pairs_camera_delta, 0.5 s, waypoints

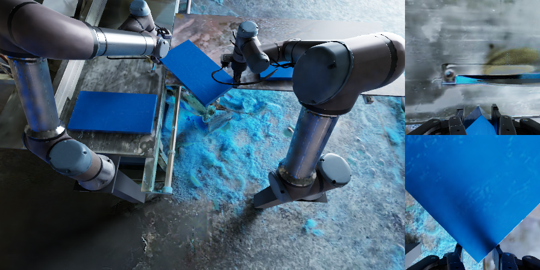R 168 -269 1063, -1 43 90, 8 -90 43, 42. L -234 -410 1124, 8 34 94, 4 -94 33, 40. Camera 906, 2 -41 -91

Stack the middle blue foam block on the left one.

R: position x=-8 y=-9 z=-10 rotation rx=+0.9 ry=-0.7 rz=-0.2 grip=-22 | L: position x=+3 y=-4 z=-13 rotation rx=+0.5 ry=+0.6 rz=-0.2 grip=-20
